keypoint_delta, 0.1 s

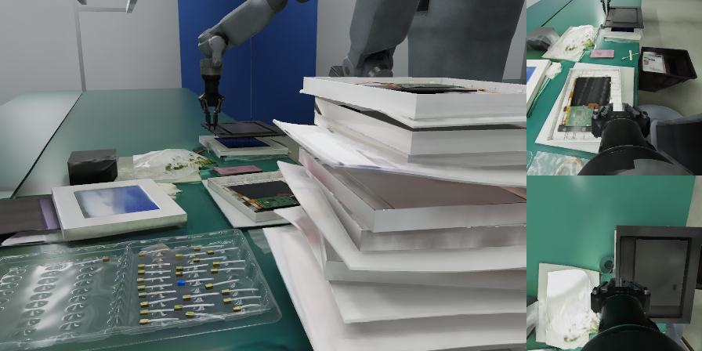R -186 302 1707, -2 100 0, 93 2 37, 15. L 148 299 1176, -25 85 47, 90 2 44, 28. Camera 396, 0 27 96, 100 0 0

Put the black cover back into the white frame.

R501500500517501505489500494 L500500500504500502496500498
